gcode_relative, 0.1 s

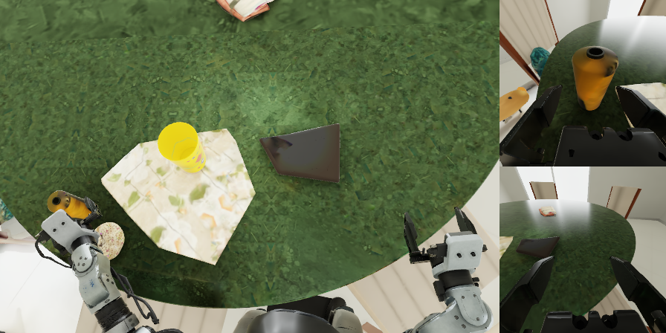R 308 -204 160, 93 27 -26, 27 -96 -2, 82. L 200 539 75, 60 71 -37, 76 -65 -3, 81. Camera 145 24 866, 27 16 -95, 19 -97 -11

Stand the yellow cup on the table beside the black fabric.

T2 G91 G1 X-4.0 Y-4.3 Z1.6 A0.0 B0.0 C0.0 S81.8
